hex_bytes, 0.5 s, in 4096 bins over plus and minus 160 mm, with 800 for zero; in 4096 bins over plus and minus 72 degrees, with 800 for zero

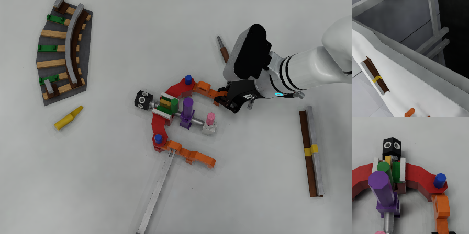R 95 753 332, -45 87 20, 39 0 92, 14. L -69 747 42, 64 36 68, -66 71 24, 16. Camera 790, 0 93 35, 100 0 0

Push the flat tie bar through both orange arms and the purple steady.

800800800800800800FFF7927FF8BA800800800FFF
